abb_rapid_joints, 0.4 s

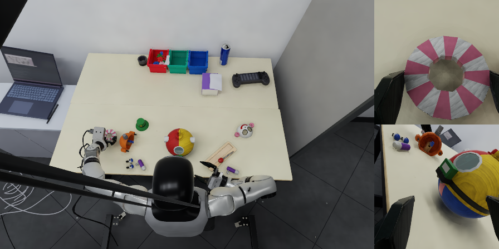R joints -43 -73 105 -5 -12 -47 -51, 172 -78 85, 45 89 -2, 73 -36 58, 64. L joints -51 76 -79 45 -93 3 -26, 351 385 44, 76 -7 -65, -11 -99 -1, 72. Camera -110 -47 1058, 47 3 -88, 2 -100 -2
T_ROB_R: MoveAbsJ [-43.3,-73.0,105.1,-5.2,-11.7,-47.5,-50.6], vmax, fine, tool0;
T_ROB_R: g_MoveTo 63.7;
T_ROB_L: MoveAbsJ [-50.6,75.7,-79.2,44.6,-93.4,3.5,-26.1], vmax, fine, tool0;
T_ROB_L: g_MoveTo 72.5;

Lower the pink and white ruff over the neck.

T_ROB_R: MoveAbsJ [-48.0,-74.6,105.9,-5.9,-6.2,-49.3,-44.1], vmax, fine, tool0;
T_ROB_L: MoveAbsJ [-51.6,80.5,-79.0,38.1,-93.0,4.9,-25.0], vmax, fine, tool0;
T_ROB_L: g_MoveTo 31.1;
